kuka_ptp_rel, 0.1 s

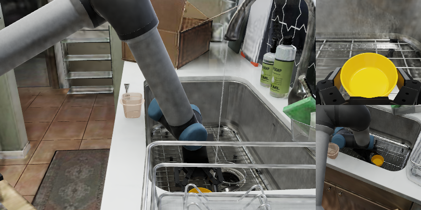R joints -205 -26 91 -122 -146 128, 474 -301 75, -63 -62 -47, -71 71 1, 72. Camera -108 -659 648, 68 61 -40, 66 -75 0

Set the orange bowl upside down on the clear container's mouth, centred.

GRIP(31.5)
